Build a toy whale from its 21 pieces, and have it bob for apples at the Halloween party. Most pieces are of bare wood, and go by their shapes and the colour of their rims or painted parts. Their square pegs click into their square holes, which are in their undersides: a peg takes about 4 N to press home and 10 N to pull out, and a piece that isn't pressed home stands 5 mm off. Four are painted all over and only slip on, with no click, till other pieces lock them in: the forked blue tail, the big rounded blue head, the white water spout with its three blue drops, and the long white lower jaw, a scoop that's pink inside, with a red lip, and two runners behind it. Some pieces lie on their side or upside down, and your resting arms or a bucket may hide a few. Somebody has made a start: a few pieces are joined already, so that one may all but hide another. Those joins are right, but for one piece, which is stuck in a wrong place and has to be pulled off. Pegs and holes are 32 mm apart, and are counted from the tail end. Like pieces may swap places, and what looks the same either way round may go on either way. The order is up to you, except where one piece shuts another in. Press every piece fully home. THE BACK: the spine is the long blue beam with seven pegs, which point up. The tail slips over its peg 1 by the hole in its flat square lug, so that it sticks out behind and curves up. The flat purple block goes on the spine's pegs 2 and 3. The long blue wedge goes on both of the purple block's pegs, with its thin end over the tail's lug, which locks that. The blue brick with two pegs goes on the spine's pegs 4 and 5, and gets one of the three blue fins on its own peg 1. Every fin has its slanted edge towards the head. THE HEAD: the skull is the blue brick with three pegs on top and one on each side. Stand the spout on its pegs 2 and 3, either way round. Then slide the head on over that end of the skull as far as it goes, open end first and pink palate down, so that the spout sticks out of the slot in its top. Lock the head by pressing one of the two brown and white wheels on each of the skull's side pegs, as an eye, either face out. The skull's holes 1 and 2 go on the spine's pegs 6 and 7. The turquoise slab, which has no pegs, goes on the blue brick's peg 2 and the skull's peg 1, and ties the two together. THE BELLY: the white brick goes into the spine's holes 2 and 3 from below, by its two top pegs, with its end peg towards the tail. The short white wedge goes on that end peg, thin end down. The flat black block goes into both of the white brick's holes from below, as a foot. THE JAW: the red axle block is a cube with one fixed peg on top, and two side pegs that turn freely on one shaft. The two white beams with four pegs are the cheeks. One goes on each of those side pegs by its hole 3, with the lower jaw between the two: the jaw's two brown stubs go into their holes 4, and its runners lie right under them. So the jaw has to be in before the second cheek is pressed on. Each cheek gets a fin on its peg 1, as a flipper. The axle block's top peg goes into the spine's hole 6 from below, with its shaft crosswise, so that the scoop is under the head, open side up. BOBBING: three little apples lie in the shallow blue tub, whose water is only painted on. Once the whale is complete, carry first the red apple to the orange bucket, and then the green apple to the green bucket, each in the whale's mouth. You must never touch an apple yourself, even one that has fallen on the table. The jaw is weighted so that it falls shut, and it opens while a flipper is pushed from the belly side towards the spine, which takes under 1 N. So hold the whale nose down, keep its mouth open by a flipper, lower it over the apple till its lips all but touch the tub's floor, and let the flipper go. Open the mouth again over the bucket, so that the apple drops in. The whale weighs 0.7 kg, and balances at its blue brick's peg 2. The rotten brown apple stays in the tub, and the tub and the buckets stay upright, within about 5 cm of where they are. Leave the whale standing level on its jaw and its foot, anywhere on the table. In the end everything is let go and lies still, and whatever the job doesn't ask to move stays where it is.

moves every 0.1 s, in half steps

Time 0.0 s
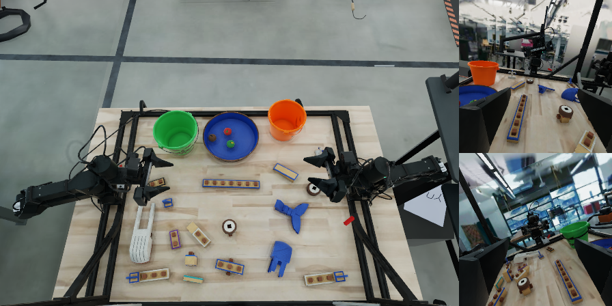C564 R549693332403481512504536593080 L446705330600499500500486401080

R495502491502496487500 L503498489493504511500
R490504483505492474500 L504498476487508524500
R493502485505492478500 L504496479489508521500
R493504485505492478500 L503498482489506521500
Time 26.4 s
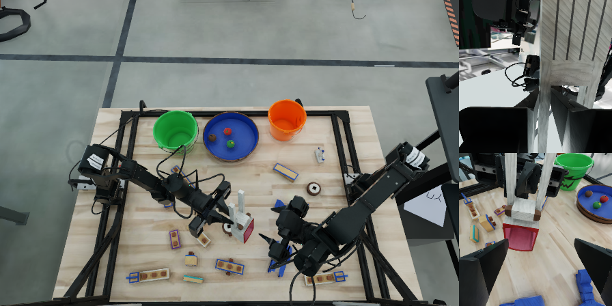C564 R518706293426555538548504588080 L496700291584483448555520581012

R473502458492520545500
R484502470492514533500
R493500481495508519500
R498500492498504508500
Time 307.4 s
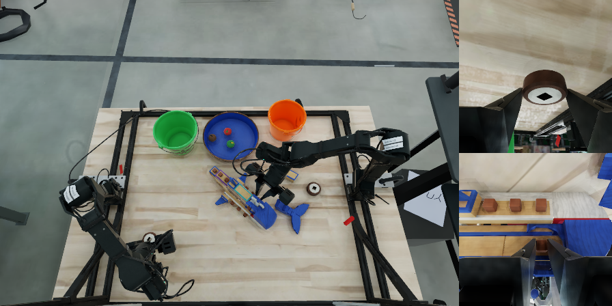C564 R517739316452571449574502433013 L425744285489586549404503473051

L523508496493486481490
L536510494491480473490
L548512494487472463490
L557510494483464456490
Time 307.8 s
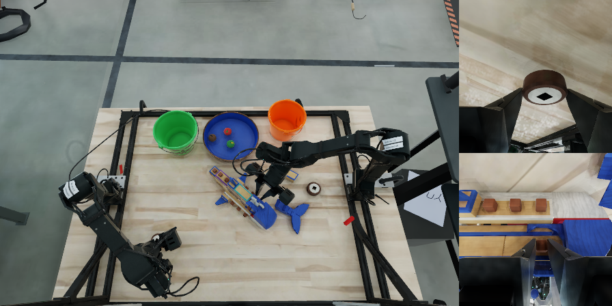C564 R517739316452571449574502433013 L432746285500591542412520458051

L569508494479458450490
L576502494477452446490
L584494496472446442490
L587484501467440438490
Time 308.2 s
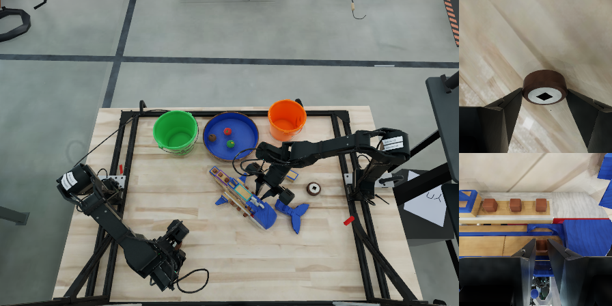C564 R517739316452571449574502433013 L447746284524592531443539427051

L590476506464436436490
L592466513459434436490
L589458519456434435490
L583448529452434436490
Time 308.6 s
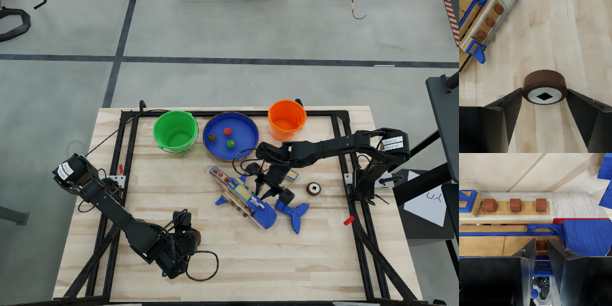C564 R517739316452571449574502433013 L464739287552582524500528404051

L576442536450434437490
L567436541448436438490
L559432544450440439490
L548432548449444442490
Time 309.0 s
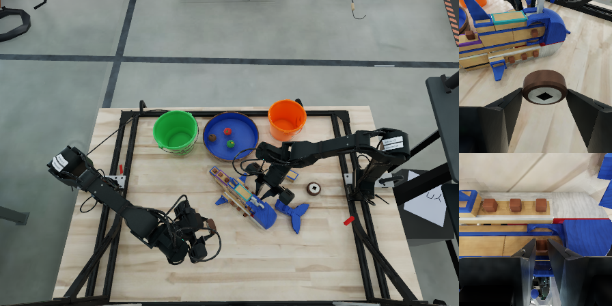C564 R517739316452571449574502433013 L477727295573563527545485412051

L538434552453450444490
L528440551456456450490
L519444547459462455490
L511452542465468461490
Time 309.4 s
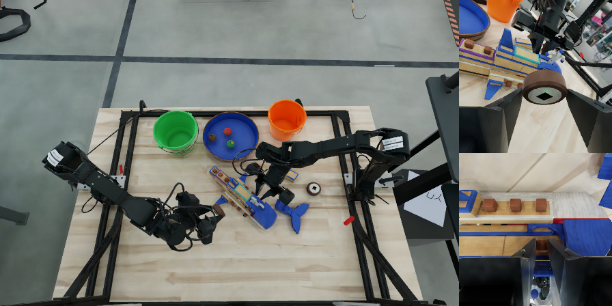C564 R517739316452571449574502433013 L483716305582545535556445438051

L507462535471474468490
L505472527481482476490
L502484515487490487490
L500496507494496494490
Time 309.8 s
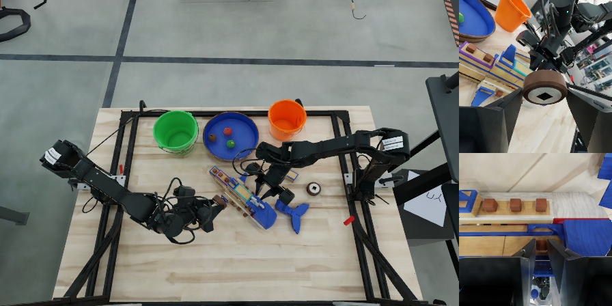C564 R517739316452571449574502433013 L484711309584537540553430452051

hold
hold
hold
hold
L505506497
